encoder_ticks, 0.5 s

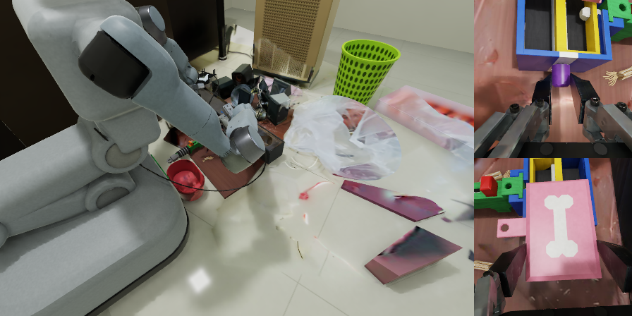R joints -27 71 -40 67 1 -19 -46, 409 92 71, -2 56 -83, 100 7 2, 75. L joints -3 -57 118 -44 -74 -27 50, 400 254 39, -16 -57 -81, -97 -5 23, 19. Camera -97 -660 893, 43 53 -74, 77 -63 0
1741,2861,1598,2811,2062,1834,1526,75,2010,1402,3389,1553,1207,1740,2616,19

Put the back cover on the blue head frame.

1739,2882,1596,2807,2060,1816,1536,34,2010,1402,3389,1553,1207,1740,2616,0
